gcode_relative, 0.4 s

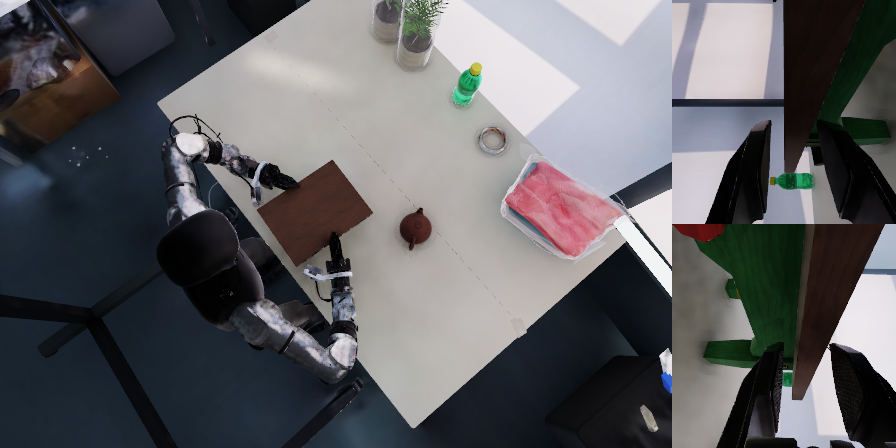R 265 -61 106, 50 87 0, -3 1 100, 30. L 265 111 105, 47 -88 3, 1 -3 -100, 30. Camera 107 -282 1257, 15 21 -97, 79 -61 -1

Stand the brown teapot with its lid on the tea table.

T1 G91 G1 X-5.8 Y-10.1 Z-0.6 A0.2 B0.0 C0.0 S32.4
T2 G91 G1 X-5.9 Y11.9 Z-0.7 A-0.4 B0.0 C0.1 S32.5
